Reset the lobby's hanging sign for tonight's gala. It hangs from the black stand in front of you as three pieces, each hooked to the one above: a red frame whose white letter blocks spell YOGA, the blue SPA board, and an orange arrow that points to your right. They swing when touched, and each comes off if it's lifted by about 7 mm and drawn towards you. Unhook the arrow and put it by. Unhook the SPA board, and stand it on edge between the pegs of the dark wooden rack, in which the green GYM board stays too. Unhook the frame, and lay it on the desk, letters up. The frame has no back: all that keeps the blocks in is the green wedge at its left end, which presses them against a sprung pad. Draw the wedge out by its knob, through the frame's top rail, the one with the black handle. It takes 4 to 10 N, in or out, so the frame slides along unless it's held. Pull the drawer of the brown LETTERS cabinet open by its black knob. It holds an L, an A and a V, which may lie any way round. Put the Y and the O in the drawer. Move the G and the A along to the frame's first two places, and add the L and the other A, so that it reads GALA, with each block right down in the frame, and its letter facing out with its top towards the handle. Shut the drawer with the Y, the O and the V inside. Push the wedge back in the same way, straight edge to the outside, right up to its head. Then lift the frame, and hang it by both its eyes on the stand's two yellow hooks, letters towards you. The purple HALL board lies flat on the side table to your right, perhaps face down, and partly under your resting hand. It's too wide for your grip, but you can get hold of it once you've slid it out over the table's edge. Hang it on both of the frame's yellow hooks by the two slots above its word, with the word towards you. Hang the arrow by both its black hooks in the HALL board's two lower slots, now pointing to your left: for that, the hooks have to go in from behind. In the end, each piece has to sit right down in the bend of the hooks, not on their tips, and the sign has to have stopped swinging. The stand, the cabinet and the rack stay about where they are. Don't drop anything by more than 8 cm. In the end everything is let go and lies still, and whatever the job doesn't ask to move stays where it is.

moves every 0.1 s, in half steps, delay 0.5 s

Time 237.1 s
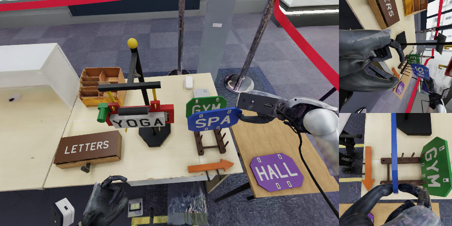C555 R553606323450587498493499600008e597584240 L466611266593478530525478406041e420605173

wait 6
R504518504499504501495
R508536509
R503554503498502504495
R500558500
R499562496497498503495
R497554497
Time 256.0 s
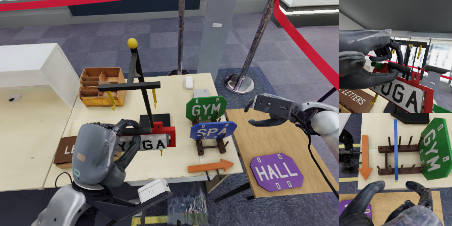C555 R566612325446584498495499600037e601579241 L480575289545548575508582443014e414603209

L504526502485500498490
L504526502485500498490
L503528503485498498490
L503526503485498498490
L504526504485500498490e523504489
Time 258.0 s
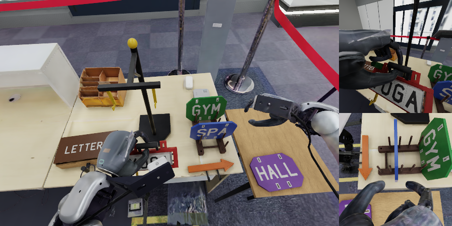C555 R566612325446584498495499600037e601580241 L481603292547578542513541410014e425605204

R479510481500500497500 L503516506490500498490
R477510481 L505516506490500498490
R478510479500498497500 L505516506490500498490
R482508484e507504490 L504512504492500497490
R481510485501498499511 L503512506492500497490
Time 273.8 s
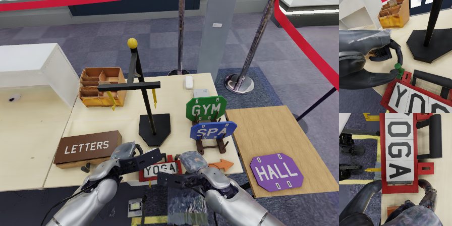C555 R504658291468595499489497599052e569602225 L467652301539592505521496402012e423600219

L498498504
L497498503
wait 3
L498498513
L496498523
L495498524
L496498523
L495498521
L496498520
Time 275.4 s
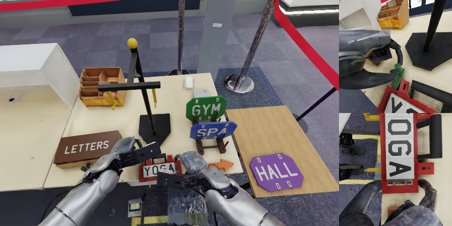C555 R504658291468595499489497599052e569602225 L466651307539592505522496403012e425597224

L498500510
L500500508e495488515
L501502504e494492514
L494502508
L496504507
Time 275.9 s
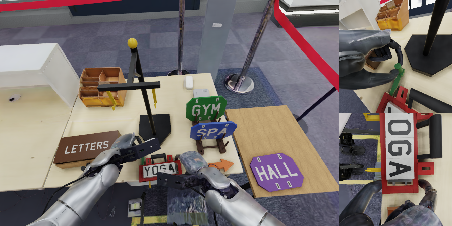C555 R504658291468595499489497599052e569602225 L465651310539592505522496403012e426595228

L500502506
L503502506
L503502506
L504502507
L504502507
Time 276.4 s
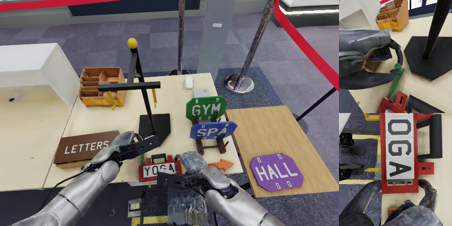C555 R504658291468595499489497599052e569602225 L465651313539592506522497403012e425593231

L504500504
hold
L503502497
L502504496
L502504496
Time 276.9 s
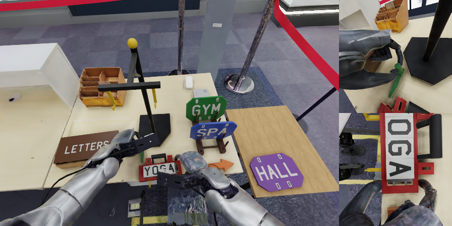C555 R504658291468595499489497599052e569602225 L464651315539592506522497403012e427591233

L502504496
L502504496
L502504496
L502504496
L502504496
L502504496
L501502499
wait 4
R500500500500500500529 L501500501
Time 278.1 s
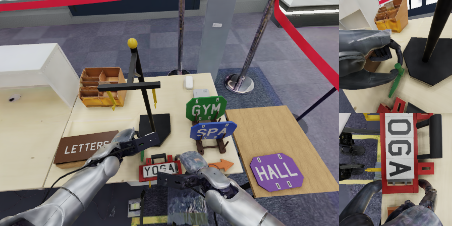C555 R504658291468595499489497599052e569602225 L465651315539592505522496403012e427590234

R500500500500500500529 L500504500
R500500500500500500523 L500504500500500500526
R497498500500498500505 L499500501500500500526
R497498500 L500498503501500499517
R497498500
R497496500
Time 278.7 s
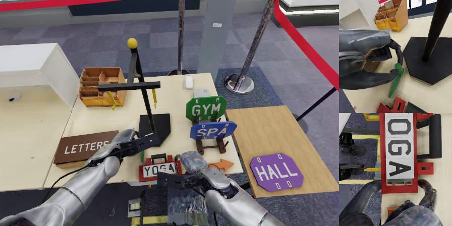C555 R504658291468595499489497599063e569602225 L465652315539592505522496403012e428590234

R497496500
R497498500
R499498501
hold
hold
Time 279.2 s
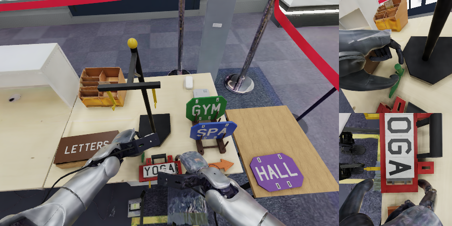C555 R504658291468595499489498599075e569602225 L465652315540592505522496402031e428590234

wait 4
R497488500 L497488497500498503500
R500478500 L496476496
R503474500 L490478493
R504476499 L486482491500500503500
R501478499 L488482492
R507482499500500503500 L481488488500500506500
R513484499501498504500 L474494484501498510500
R516486496 L470498482501498510500
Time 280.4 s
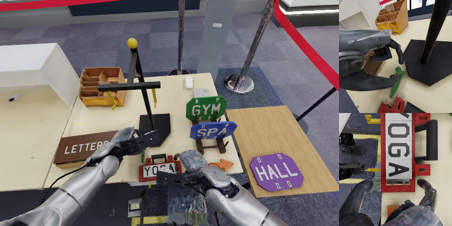C555 R503655291468595499488497599075e570602226 L465648315539592506523497403031e426591233

R516486496501498504500 L472498479501500510500
R514486498 L471496481501498510500
R516484499501498504500 L471496481501498510500
R514484498 L472496482501500510500
R514488498500498503500 L477498484501500507500
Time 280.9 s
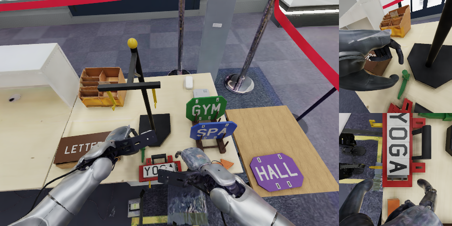C555 R505649291467594499487496599075e574602225 L462643313535593507523499403031e420594229

R514488498501498504500 L474500484501500507500
R520486498501496504500 L471500481501500510500
R523484498500496506500 L470500482501498510500e495514472
R523484498503498506500 L471500481500500508500e500516470
R521484497503498506500 L482502475500500506500
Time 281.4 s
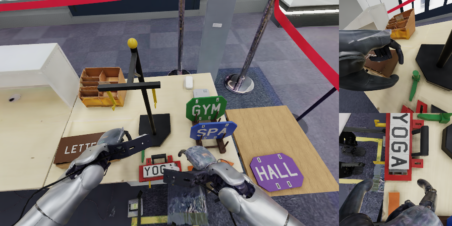C555 R508645291463593500485494599076e579602224 L456640309528595509524502403031e415597224

R521484497500496506500 L478498479501500507500
R521484499501496504500 L471500481500500508500
R520486501503496503500 L471500483501500507500e498510474
R518486499501498504500 L472502485501500507500e502512473
R521484499501498504500 L482506478500502506500
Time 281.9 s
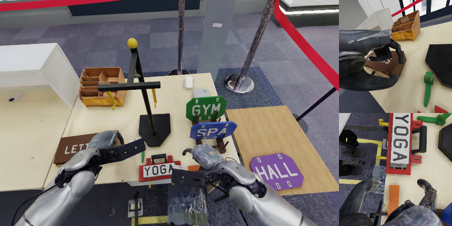C555 R512640290459591500482492598076e584601223 L449639306522597511524506403031e412599219

R521484497501498504500 L477504481501502507500
R523484498501498504500 L468504483501500507500
R520486498501496504500 L470504482501500507500e497508473
R521484499 L470502482501500507500e501510472
R521484499500498503500 L480506478500502506500
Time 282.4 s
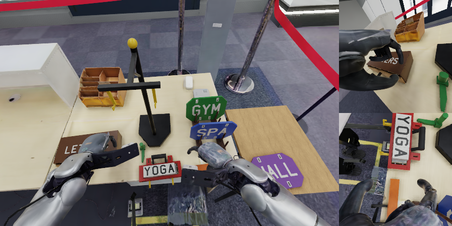C555 R517636290455589500479489597076e590599222 L443637303516598513524509403031e410601214

R520484501501498504500 L478504482
R518486499 L472506485500502506500
R521486499 L471506483501502507500
R521484499 L468506483503502506500e494504476
R520484501 L469508485503502506500e494504476
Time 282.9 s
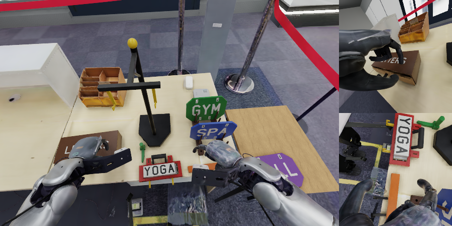C555 R522631290452588500477487596076e595598221 L436637299511598515523513403031e408602209

R520484501 L478512479
R523484501 L472508482500502506500
R523484501 L469506485501502507500
R520486501 L471506486503502506500
R515490502499504496500 L471506486
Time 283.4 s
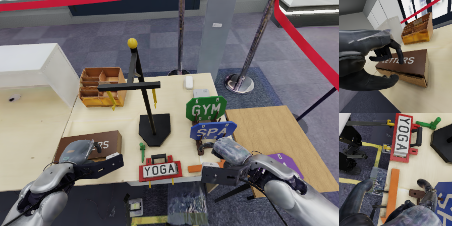C555 R527627290450587500476486596076e599596221 L430637296507598518520516403031e404603204

R514492503496506493500 L469508485500502506500
R511492503497504494500 L474508486
R510490505499504496500 L475506488501502504500
R510492505499504496500 L478506488
R507492504499504496500 L479506487501500504500
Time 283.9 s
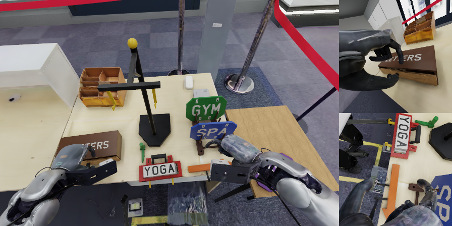C555 R531623290451587500476487596076e603594220 L424638293504598519518518403032e400602200

R507492504 L482506489
R507492504500502497500 L483506491501502504500
R508494503499502496500 L483504491
R507494502 L485506490
R506494503500504497500 L488504492
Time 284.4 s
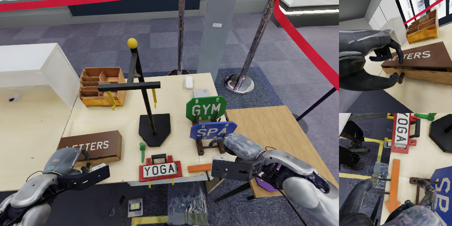C555 R534621291455589500479490597076e604593221 L418639291502598520517520403032e396601197

R504496502 L489504494500502503500
R503496500 L489504494
R504498502499502499500 L488506492
R504498502 L490504493
R506494503499504496500 L495504494
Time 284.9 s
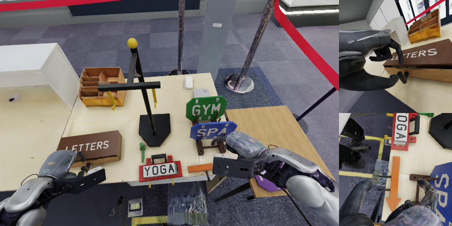C555 R536620292458591500481492598076e605592221 L415640289501598521515521403032e394601195

R507494504496506493500 L497502497
R505492506497506491500
R505492506499506493500
R504492504497504494500
R504492504497506494500
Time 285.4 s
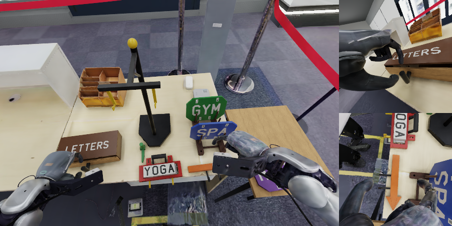C555 R536619292459591500482493598076e605592221 L413640289500598522515521403032e393600195

R504492504497506494500
R501496501
R500496503
hold
hold
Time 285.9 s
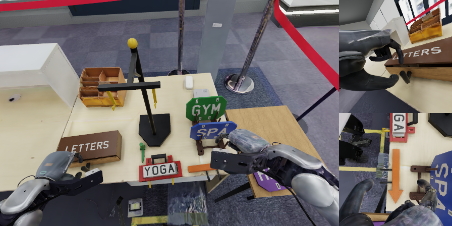C555 R538618293466594499487497599076e605591222 L413640289500598522514521403032e393600194

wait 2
L501506499
L501510499
L501512499
L503512500501498501500
L503512500
L503508500
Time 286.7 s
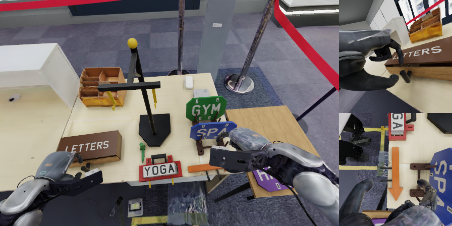C555 R539618294468595498489498599076e605591223 L413641288500598521514521403032e393600194

L501506501
L504508502
L504508502
L503508503
L503508503
